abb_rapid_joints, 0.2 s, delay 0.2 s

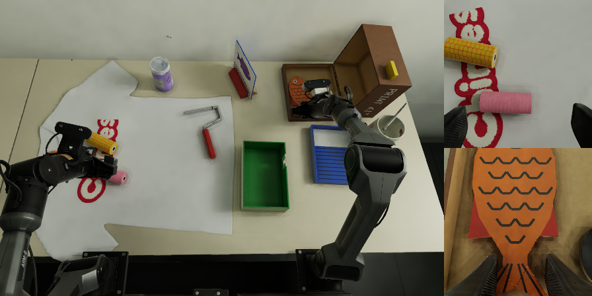R joints -6 121 -81 15 23 -23, 507 -335 23, 49 4 -87, 9 -100 0, 41. L joints 7 64 -46 -13 50 27, 263 296 188, 46 -10 -88, -22 -97 0, 88. Camera 2 -1 874, 39 -3 -92, -2 -100 3
T_ROB_R: MoveAbsJ [-6.0,121.0,-81.3,14.7,23.0,-23.4], vmax, fine, tool0;
T_ROB_R: g_MoveTo 40.8;
T_ROB_L: MoveAbsJ [7.5,63.8,-46.5,-13.0,50.2,26.6], vmax, fine, tool0;
T_ROB_L: g_MoveTo 87.9;

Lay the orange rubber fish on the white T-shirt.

T_ROB_R: MoveAbsJ [-5.6,121.6,-81.7,15.2,22.6,-23.9], vmax, fine, tool0;
T_ROB_R: g_MoveTo 41.8;
T_ROB_L: g_MoveTo 88.1;
